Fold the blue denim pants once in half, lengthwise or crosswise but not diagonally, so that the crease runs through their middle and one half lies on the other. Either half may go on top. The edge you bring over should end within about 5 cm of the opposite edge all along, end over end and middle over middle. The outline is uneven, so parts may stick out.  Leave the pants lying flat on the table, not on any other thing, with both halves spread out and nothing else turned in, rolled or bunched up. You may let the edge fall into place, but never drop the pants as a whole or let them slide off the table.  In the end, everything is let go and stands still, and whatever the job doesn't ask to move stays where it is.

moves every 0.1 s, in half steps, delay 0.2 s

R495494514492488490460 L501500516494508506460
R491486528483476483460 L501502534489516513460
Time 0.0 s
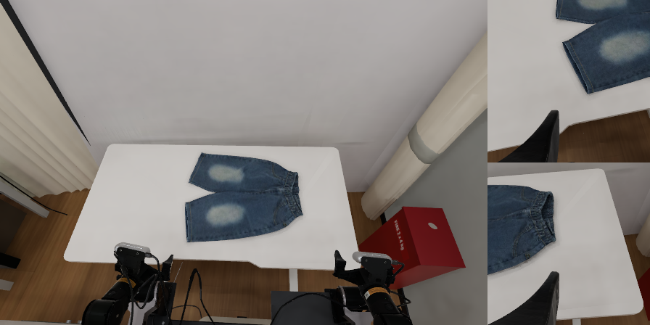C556 R575697301503559581600503493100 L428700302511569572599502483100

R482480551477462471460 L504506554481524519460
R477474567476452465477 L509508568479530523476
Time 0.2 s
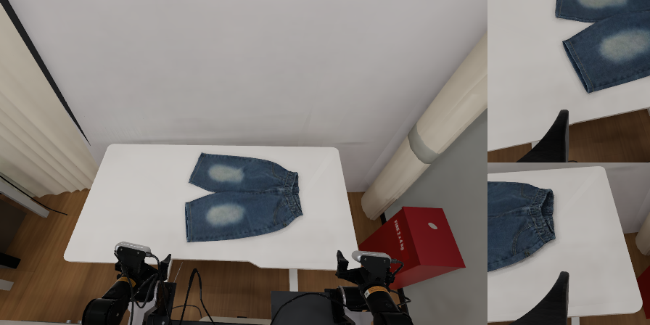C556 R575698302502564577600500498066 L428700303511572569598504480066

R469480579476446463490 L511516574479534525489
R464488586476442463500 L515520575481538525500
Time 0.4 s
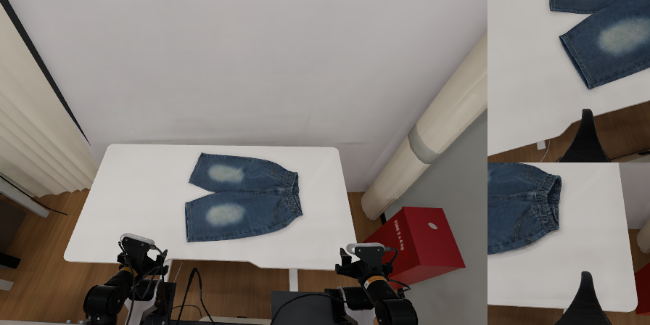C556 R573696306499570571599491511044 L429702308511578562596508472045

R458500590476440463500 L519528573483538525500
R456510590478440465500 L521536573483540525500
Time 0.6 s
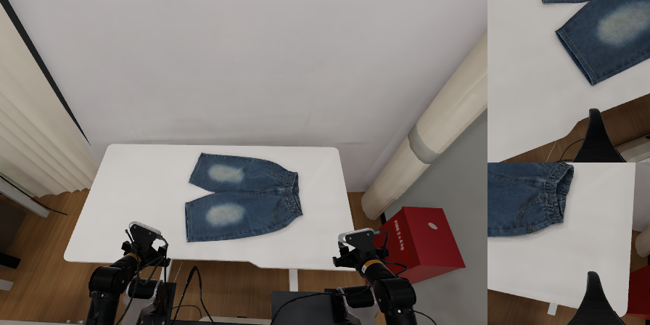C556 R571696312495576564595483528043 L429704313511583555592513462043

R448524590479440467500 L525544569483538523500
R444534591479438469500 L525550565483540523500
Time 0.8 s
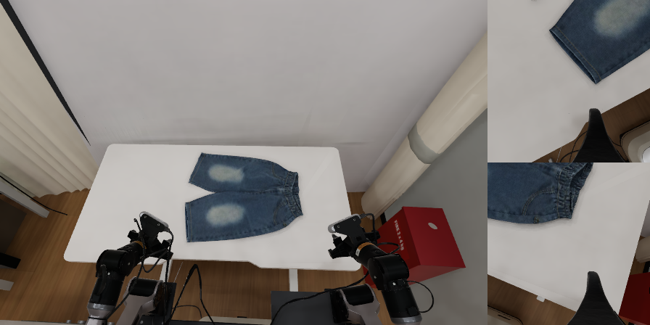C556 R568697317492581559589479541043 L431707317512586550587515454043

R436548587479438469500 L529558559483542521500
R434558585481436471500 L530564555483542521500
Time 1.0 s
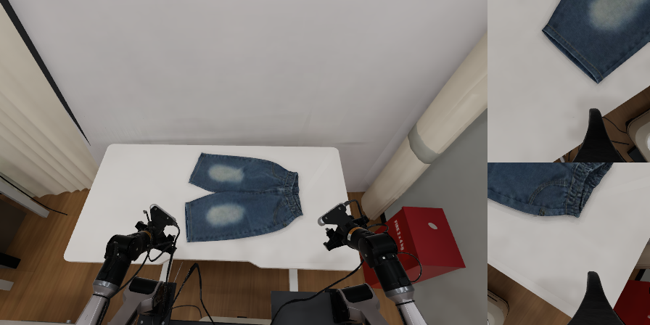C556 R564700324491586550578475557043 L432711322511590543581517444043

R429572577481436473500 L532570549485542519500
R429582573481434473500 L532574543485542519500
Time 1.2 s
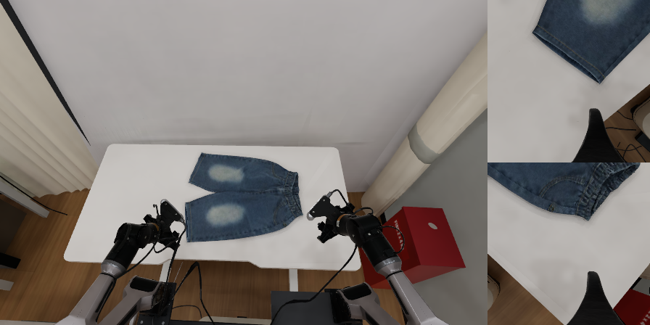C556 R558706331490591540561474575043 L435718327510593534570518431043

R427594561481434477500 L532580535485542517500
R426600553483436479500 L533582529485544517500
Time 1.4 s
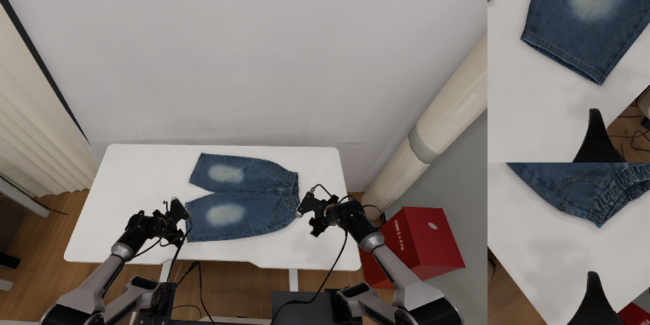C556 R552714337491595530544477587043 L437724330508596528561517423043

R430608539483438481500 L531584521485542515500
R431612531483440483500 L531586515485542513500
